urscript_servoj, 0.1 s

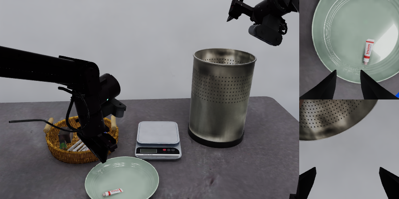R joints -5 99 119 -50 -20 -163, 483 -296 407, 84 27 -48, -5 91 42, 87. L joints -36 94 73 -60 0 17, 262 115 106, 8 -10 -99, -80 -60 -1, 31. Camera -327 3 545, 91 -3 -42, -3 -100 0
servoj([-0.0950, 1.7234, 2.0821, -0.8650, -0.3545, -2.8515]) # right
rq_move(4) # right
servoj([-0.6244, 1.6475, 1.2668, -1.0467, 0.0061, 0.3054]) # left
rq_move(166) # left

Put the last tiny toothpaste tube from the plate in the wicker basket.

servoj([-0.0942, 1.6987, 2.0615, -0.8689, -0.3532, -2.8557]) # right
rq_move(0) # right
servoj([-0.6718, 1.6276, 1.2078, -1.0104, -0.0022, 0.2982]) # left
rq_move(163) # left
